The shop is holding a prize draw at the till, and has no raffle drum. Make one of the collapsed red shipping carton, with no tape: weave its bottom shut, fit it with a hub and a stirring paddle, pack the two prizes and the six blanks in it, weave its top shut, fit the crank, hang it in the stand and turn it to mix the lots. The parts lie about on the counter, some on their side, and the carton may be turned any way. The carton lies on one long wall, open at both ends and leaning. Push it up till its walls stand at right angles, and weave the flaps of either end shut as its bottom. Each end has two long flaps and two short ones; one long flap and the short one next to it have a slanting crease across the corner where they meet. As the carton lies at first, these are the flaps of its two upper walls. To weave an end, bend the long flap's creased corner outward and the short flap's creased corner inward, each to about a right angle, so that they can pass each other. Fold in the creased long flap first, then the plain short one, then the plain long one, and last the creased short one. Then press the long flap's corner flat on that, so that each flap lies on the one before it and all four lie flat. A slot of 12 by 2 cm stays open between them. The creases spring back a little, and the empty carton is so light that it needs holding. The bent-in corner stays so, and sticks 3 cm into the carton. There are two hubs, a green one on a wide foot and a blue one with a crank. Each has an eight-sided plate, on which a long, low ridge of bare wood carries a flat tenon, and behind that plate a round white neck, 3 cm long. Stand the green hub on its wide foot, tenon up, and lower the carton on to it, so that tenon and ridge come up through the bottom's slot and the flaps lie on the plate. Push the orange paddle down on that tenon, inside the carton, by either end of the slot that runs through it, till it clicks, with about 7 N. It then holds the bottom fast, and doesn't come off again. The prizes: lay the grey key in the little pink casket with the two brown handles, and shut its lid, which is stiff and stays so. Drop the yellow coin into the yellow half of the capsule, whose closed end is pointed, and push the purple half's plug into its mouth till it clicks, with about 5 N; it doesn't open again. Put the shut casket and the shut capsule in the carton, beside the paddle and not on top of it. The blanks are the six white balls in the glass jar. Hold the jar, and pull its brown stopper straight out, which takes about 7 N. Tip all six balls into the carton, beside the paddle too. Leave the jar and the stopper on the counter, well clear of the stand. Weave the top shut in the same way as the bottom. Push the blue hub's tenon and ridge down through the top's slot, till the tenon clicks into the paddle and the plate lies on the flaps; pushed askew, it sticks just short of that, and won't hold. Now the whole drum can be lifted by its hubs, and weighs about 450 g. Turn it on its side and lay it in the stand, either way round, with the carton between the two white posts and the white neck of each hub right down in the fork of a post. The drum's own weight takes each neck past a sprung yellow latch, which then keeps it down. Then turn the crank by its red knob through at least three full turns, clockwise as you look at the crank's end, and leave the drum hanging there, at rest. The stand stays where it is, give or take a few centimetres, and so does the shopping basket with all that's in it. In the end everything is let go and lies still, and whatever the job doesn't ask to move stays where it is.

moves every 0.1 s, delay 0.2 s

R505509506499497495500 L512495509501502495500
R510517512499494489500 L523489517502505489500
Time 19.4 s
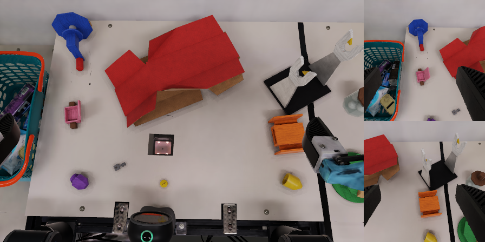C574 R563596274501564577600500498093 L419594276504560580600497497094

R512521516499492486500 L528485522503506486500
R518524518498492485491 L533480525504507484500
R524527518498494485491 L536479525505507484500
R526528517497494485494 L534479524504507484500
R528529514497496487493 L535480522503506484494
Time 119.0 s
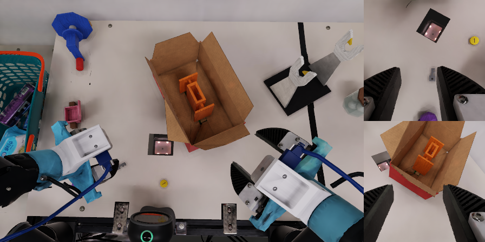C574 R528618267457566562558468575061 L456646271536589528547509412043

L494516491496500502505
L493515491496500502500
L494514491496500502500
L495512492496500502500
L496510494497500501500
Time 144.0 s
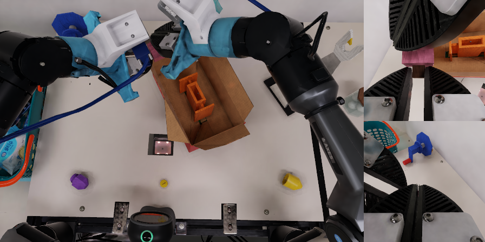C574 R485611323431559542551500586000 L479619318547575546542527413014

R501501499 L501496501
R500501499 L500497502
L500497502
R500501498 L500497502
L501497501
L501497501
R500501498 L500497501
R499501498 L500497501
R499501498 L500497501
R503491489 L501497501
R506481480 L500498501
R508473471 L500498501
R508466466 L498499502
R515460471506501501514 L499502499501503504490
R522451480513503501508 L501509493500507509490
R527443485518504502500 L501514492501510513490
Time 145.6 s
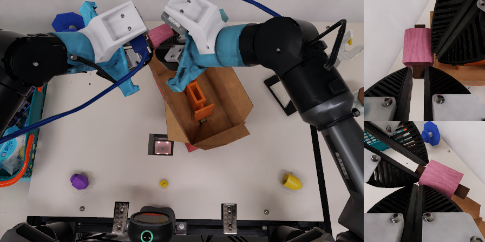C574 R488611314433565535549504587002 L480612321550569553544533416014

R519449493516504503500 L500518491499509512490
R523453493516504502505 L501519490499509513490
R528456490517505500505 L502518490499509514490
R535454486519505499500 L503516490501511516490
R538458484519505498508 L503517490501511517490
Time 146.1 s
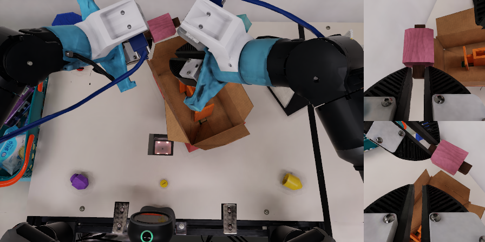C574 R497603306437566542550493586010 L480607322549566557536544418014

R539463483519505497508 L502519491501511518490
R539468482518505496500 L502520491500511518490
R526470489515504498500 L501525491497508515490
R526476490514504497508 L501526492497508515490
R528483489513505496508 L501527493497509516490
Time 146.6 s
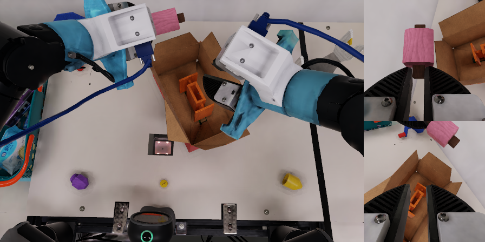C574 R512599297446566552552477583019 L482601322547564561521559422014

R535487486513506494500 L502525494499510518490
R525483491512504497500 L501528494497508516490
R523486493511504497507 L501529494497507516490
R524492492510504496507 L501529494497507517490
R529498490509504493500 L502527495498509519490
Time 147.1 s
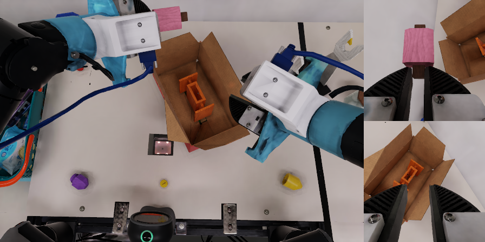C574 R524603291457570556552468579028 L483598323546563563509568427014

R521492494509503496500 L501529495497507516490
R519494495508503496506 L501529495497507517490
R520498495508503495506 L501530496497507518490
R524504493507503494500 L502529496498508519490
R517497497507502496500 L500530496497506517490
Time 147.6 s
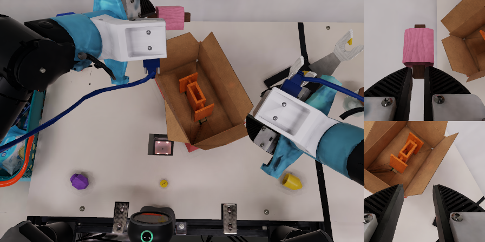C574 R533612285468576556550464579037 L484597323543562565495574433014

R516499497506502496506 L500531496497506517490
R516502497506502495506 L501531497497506518490
R520508495505503494500 L502530498498507520490
R515500499506502496500 L501531497497506517490
R514501498505502496505 L500532497497506518490
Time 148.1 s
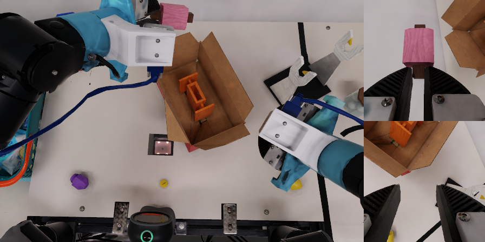C574 R542623280479583551548463580044 L486596324541562567481578440014

R514504497504501496505 L500532498497506519490
R517511495503502495500 L502532499498507521490
R513504499504501496500 L500532498496505518490
R512504499504501496505 L500533497496505518490
R513506497503501496505 L500533498497505519490
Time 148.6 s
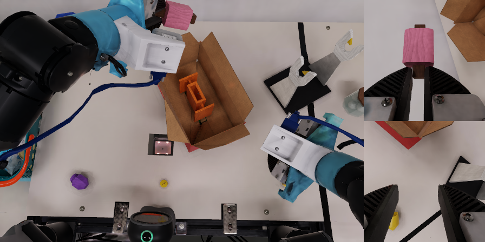C574 R550634273489590543546466582049 L488595325538561569466579449014

R516512494501501495500 L501533499498506521490
R511505499503500496500 L500534498496504519490
R511505498503500496505 L500534498496504519490
R512508496502500496505 L500535499496505520490
R514514492500500495500 L501535499497506521490
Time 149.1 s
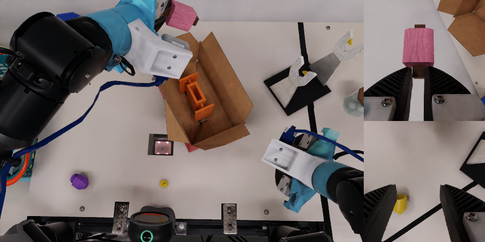C574 R557645267499595532543471585054 L490596326535561571452577457014

R509507498502500497500 L499535499496504519490
R509507498502499497500 L500535498496504519490
R510509496501499497500 L500536499497504520490
R513515491498499495500 L501536499497505522490
R509508497501499497500 L499535499496503519490
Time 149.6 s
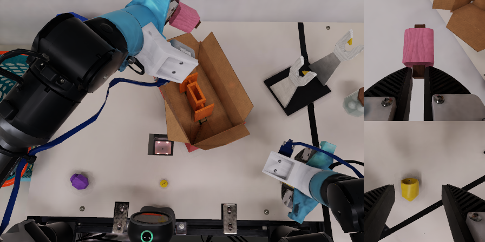C574 R563654259507598521541478588058 L492597328531562572440572465014

R503499506505500499500 L500537500497504522490
R498492514508500501500 L502539500498506526490
R496490517509500502500 L504542501499508530490
R495489517510500503500 L505545501499508531490
R495489517510500503500 L505546501499508531490
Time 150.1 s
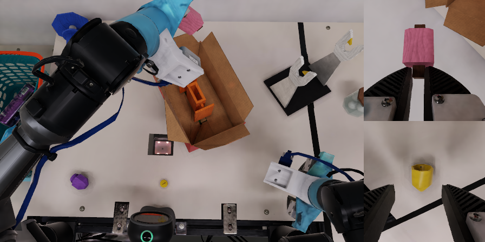C574 R567660253512598513540484590058 L496600329527562574425562475014

R495489517509499503500 L505546501500507531490
R495491516508500503500 L503545501499507531490
R496491514507500502500 L501543500499505529490
R496494510505500501500 L499540499498504526490
R498496505503500501500 L497537498497502522490
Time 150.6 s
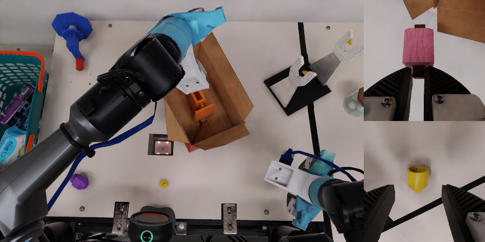C574 R566659255512598516540481590058 L502608331519563576408539491014

R499498502 L495535497496501520490
L494534497496501519490
L493534497496500519490
L494534497497500519490
L493533496497500518490
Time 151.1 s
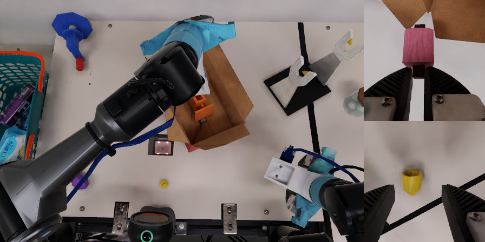C574 R566658257510597520540478589058 L505613332514563577403525498014

L491530495496499515490
L489528495495498513490
L489528495495498512490
L489528495495498512490
L489528495495497512490
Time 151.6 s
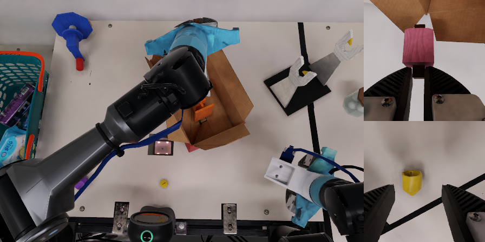C574 R566658257510597520540478589058 L506614332513562578402519501014

L490525496495497510490
L492518497496498507490
L494509498498499504490
L497502499
hold
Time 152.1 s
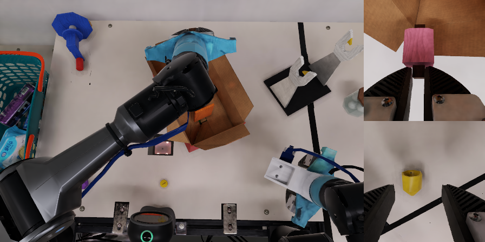C574 R566658257510597520540478589058 L504621331505566575400510498014

hold
L500498500
L500498500
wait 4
L502514499498499501490
L504528499497498502490
L505536498496498502490
L505543499496498502490
L506543501
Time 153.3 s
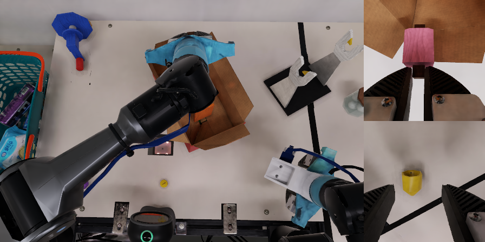C574 R566658257510597520540478589058 L503625331502567574400507497014

L506537502
L506532502
L505520502
L505511502
L504505502500500499514
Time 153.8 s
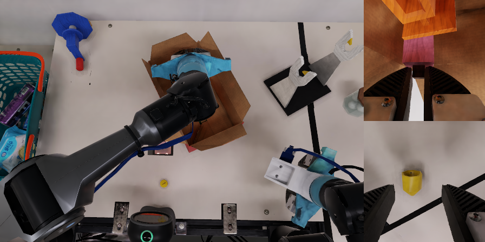C574 R566658257510597520540478589058 L503639330499570572400504495014

L504504501500500499512
L504504501500500499510
L504503501
L503503501
L503501501
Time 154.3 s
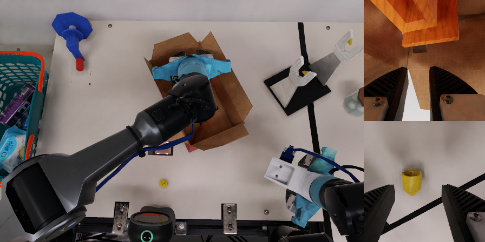C574 R566658257510597520540478589058 L503641330499570572400504495025

L502477500
L500453500501501498500
L498439496502501494500
L495437492503500491500
L497448484502496485500
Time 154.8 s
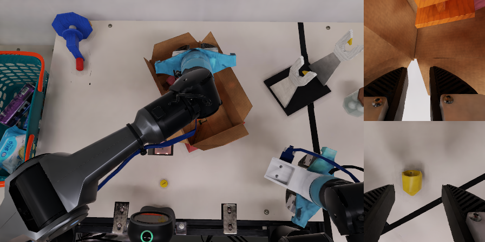C574 R566658257510597520540478589058 L506633332502568573400508496025

L501458479501494481500
L504467474499492478500
L504472471497490477500
L503477471496490477500
L501480471495490478500
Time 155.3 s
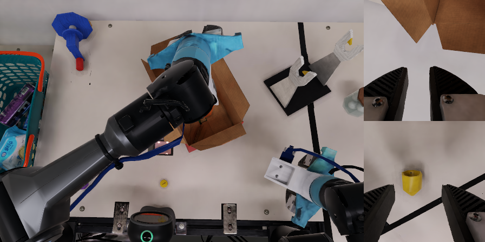C574 R566658257510597520540478589058 L507613326513562577405530492025

L500481472494490478500
L499482472493490478500
L498484472492490477505
L497486473492489478505
L496487473491489478500
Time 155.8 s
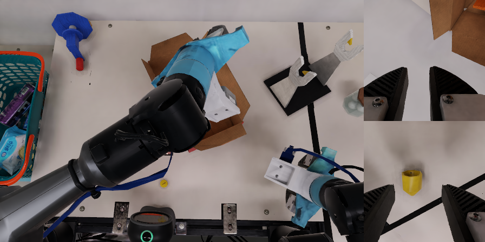C574 R566658257510597520540478589058 L510602316523560577421557479026

L496488474491490478500
L495491474490490478500
L495492475489490478500
L496493475488489479500
L496494476488489479500
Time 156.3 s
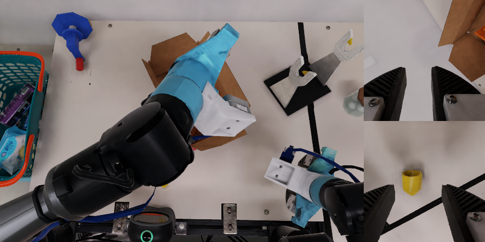C574 R566658257510597520540478589058 L510596306531558575446576463030

L494497476487489480505
L493499477487490480505
L494501483490493486500
L495502485490493488500
L496502486491493489500
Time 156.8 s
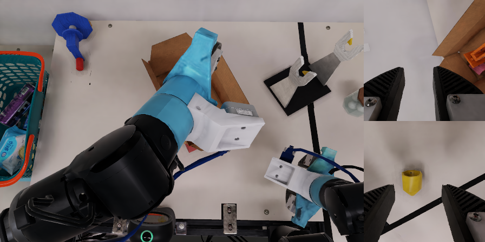C574 R566658257510597520540478589058 L509592298537559572474581447034

L496503485490493489500
L495503488492495492500
L495504489493495493500
L495505489492495493500
L495505488491494491500
